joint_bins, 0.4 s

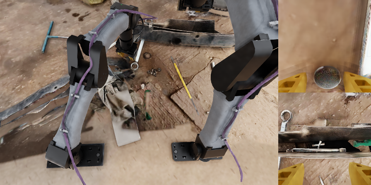R joints 4 128 135 -66 6 9, 541 -220 221, 53 -7 -85, -12 -99 1, 51. L joints -23 157 143 -78 0 2, 467 42 12, -3 1 -100, -42 -91 0, 42. Camera 59 4 584, 33 -3 -94, -3 -100 2

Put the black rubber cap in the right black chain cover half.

128 128 128 128 128 128 144 128 129 130 126 128 127 87
